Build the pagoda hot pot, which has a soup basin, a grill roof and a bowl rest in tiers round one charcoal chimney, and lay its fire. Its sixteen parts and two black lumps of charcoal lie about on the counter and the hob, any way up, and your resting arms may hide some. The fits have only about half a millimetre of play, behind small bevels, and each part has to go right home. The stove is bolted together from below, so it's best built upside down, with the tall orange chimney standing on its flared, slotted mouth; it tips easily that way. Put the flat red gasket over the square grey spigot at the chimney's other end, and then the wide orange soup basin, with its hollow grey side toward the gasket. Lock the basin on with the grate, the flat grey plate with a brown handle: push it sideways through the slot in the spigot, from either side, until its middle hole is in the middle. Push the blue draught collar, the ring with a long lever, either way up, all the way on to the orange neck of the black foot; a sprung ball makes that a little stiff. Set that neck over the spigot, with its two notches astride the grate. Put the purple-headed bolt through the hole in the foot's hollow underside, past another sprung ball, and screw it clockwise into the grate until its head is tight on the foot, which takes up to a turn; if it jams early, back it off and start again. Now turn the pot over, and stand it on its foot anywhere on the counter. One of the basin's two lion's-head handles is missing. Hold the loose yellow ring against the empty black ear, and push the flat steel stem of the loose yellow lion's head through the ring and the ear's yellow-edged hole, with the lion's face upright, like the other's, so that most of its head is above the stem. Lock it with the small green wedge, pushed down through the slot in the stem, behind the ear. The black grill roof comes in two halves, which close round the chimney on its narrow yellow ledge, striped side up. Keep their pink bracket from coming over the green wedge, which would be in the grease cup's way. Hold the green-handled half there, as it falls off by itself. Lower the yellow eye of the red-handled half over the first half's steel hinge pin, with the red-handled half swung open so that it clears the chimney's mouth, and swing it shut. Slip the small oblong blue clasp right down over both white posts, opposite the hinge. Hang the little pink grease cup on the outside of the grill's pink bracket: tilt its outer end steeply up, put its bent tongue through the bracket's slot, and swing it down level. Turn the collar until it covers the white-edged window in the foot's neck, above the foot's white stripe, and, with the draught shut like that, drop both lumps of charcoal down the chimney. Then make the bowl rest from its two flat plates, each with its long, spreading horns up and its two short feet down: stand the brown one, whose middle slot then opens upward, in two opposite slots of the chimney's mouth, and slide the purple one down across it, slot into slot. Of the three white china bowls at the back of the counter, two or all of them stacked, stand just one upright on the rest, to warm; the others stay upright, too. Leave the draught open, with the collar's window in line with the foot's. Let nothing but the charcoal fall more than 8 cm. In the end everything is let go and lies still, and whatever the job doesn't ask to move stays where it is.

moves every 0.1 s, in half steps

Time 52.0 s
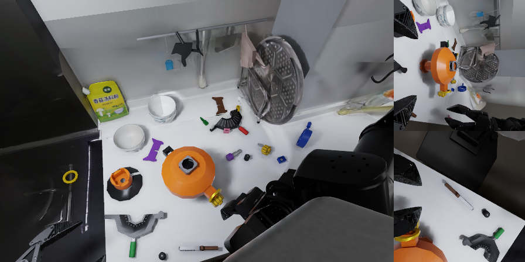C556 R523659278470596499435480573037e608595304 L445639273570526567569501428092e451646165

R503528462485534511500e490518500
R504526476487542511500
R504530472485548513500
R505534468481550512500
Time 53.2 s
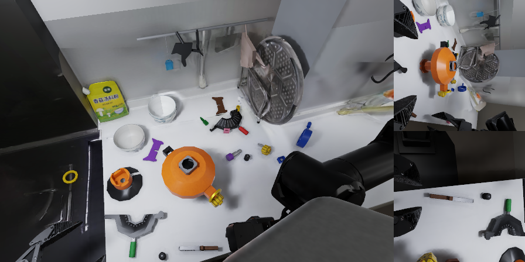C556 R522674269456590500489494599037e620604297 L445639273570526567569501428092e451646165

R494512499495510503500
R499514498493512503500
R498512500493512503500
R498512500495512503500
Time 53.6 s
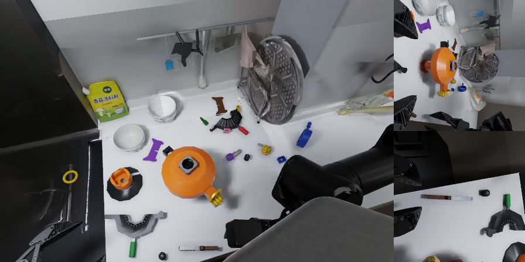C556 R521676269454589500497498600037e622606295 L445639273570526567569501428092e451646165

R498512501495512503500
R500508498496506499500
hold
hold
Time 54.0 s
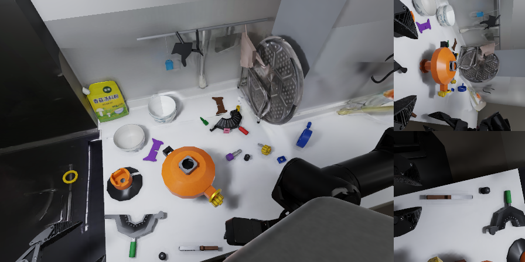C556 R520677269454589500501500600037e622607294 L445639273570526567569501428092e451646165

hold
hold
R491520502
R483536502
R487530495
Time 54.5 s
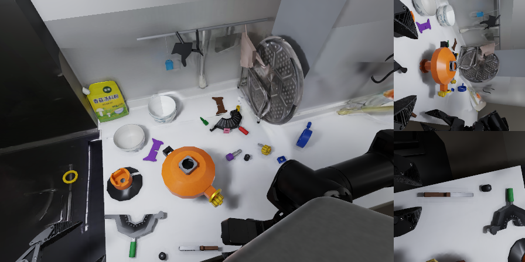C556 R519681270454589501501499600037e620610295 L445639273570526567569501428092e451646165

R489524493
R486522497
R489522495
R491518496
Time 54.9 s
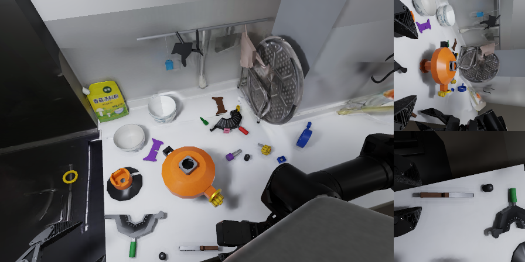C556 R516685270454589501501499600037e618613295 L445639273570526567569501428092e451646165

R493516496
R493512496
R493510496
R493510496
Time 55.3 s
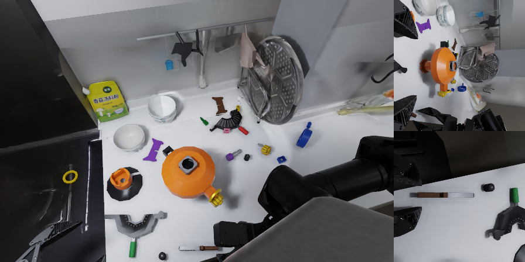C556 R515688270454589501501499600037e617614294 L445639273570526567569501428092e451646165

R493512496
R495510497
R497504497500500500464
R499500498500500500464
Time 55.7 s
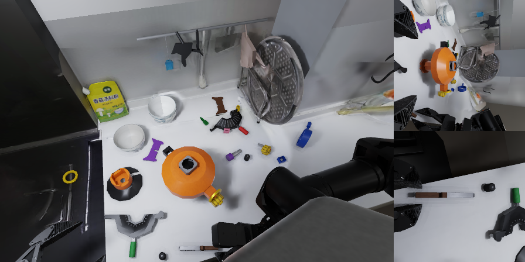C556 R514689270454589501501499600018e616615294 L445639273570526567569501428092e451646165

R499500498500500502474
R499500498498500501492
R499500496498500500492
R500500498500500500492
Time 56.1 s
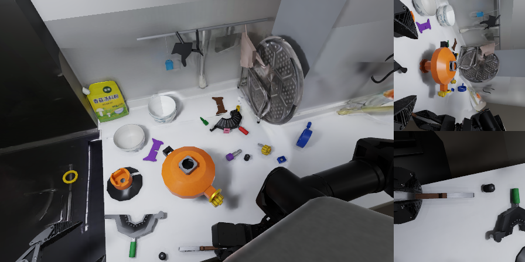C556 R514689269454589501501500600010e616615294 L445639273570526567569501428092e451646165

hold
hold
hold
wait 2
R500476500
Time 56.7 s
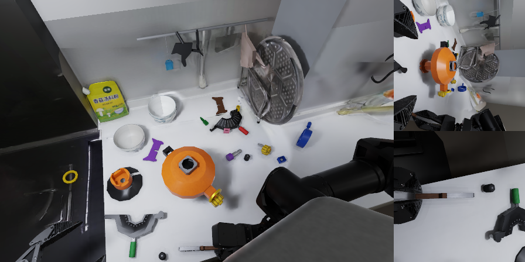C556 R515689269454589500501500600010e616615295 L445639273570526567569501428092e451646165

R500450500
R496436507
R496436509
R494460507
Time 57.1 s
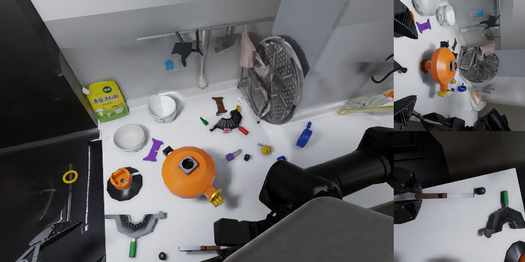C556 R515678268454589500501500600010e616610297 L445639273570526567569501428092e451646165

R494484507
R499498504
hold
hold
